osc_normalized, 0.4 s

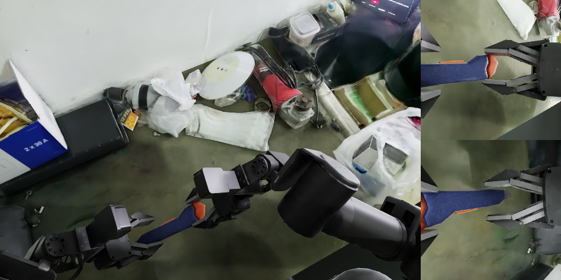R 313 -12 100, 12 70 -71, 99 -16 1, 44. L 314 91 104, -5 -71 -70, -100 7 0, 46. Camera 159 32 784, 39 -20 -90, -45 -89 0

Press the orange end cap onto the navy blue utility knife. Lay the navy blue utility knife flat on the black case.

[-0.002, -0.001, 0.000, 0.000, 0.000, 0.000, 1.00, 0.002, 0.016, 0.139, 0.003, -0.003, 0.000, -0.01]
